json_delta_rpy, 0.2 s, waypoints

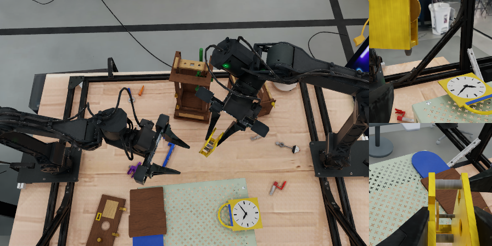R -43 -48 373, -70 54 -47, 51 84 21, 24. L -68 35 302, -35 -93 -11, -94 35 -1, 66. Camera -287 1 1009, 41 3 -91, -1 -100 -4

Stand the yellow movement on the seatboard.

{"right": {"position": {"x": -17.1, "y": 7.4, "z": -17.4}, "rotation": {"roll": 0.3, "pitch": -1.1, "yaw": 4.8}, "grip": 0.00}, "left": {"position": {"x": 0.1, "y": -0.2, "z": -0.4}}}
